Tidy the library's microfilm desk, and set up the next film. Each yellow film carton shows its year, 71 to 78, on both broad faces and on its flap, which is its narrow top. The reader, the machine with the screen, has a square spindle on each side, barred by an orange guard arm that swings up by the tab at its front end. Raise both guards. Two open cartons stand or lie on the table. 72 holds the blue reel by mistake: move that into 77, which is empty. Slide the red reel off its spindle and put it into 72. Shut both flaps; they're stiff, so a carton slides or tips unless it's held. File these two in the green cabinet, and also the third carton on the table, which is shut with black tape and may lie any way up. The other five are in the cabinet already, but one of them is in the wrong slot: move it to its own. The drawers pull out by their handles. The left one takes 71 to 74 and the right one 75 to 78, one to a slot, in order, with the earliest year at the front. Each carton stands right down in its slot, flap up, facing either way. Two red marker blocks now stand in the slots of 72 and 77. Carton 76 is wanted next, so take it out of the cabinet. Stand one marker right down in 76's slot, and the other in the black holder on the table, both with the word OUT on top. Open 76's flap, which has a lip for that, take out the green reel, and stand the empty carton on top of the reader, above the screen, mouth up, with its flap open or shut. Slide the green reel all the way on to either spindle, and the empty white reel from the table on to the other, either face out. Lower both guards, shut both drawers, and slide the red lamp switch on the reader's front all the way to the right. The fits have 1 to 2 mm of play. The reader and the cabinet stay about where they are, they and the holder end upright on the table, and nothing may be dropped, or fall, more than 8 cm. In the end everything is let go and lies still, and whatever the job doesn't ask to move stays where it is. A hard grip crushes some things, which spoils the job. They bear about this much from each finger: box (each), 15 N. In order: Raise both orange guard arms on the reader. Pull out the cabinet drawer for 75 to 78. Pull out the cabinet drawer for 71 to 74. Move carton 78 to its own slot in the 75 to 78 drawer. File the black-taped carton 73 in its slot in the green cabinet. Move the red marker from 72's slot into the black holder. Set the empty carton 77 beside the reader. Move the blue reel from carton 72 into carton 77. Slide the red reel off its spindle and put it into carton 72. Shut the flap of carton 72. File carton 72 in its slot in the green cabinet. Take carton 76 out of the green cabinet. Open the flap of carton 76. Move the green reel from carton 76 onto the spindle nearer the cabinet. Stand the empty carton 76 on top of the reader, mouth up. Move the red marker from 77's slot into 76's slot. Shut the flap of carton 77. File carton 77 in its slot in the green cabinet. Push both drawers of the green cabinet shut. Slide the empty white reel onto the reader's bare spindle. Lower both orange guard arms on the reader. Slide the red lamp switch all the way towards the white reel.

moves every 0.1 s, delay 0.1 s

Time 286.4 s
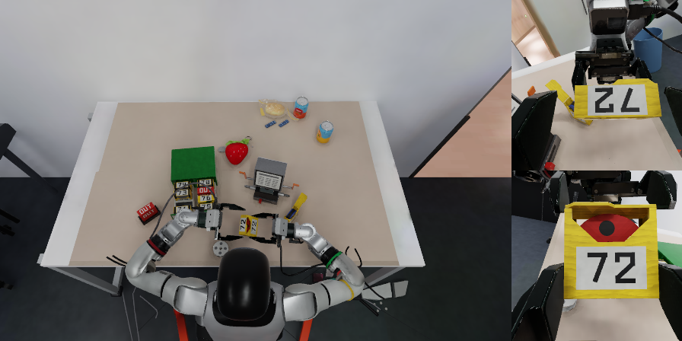C559 R499733338401504512510476596062e572727296 L496723337599512496493527404079e421724303

L507505499
L504504498
L502503498
L502503498500501500495
